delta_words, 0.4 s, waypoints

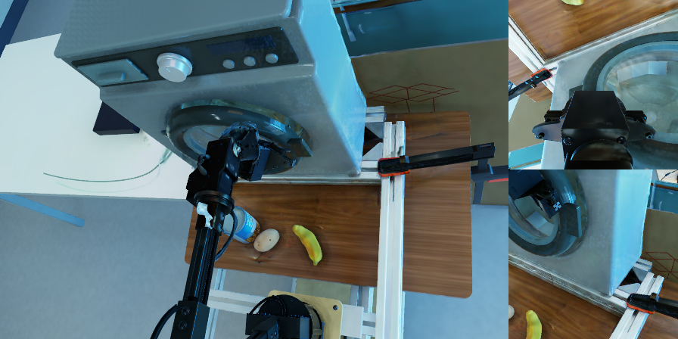R -213 563 304, 7 91 40, -86 -14 48, 23. Camera 812, -37 83 41, 91 41 0

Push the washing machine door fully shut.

R right 2 away 1 tipaway 0 open 1
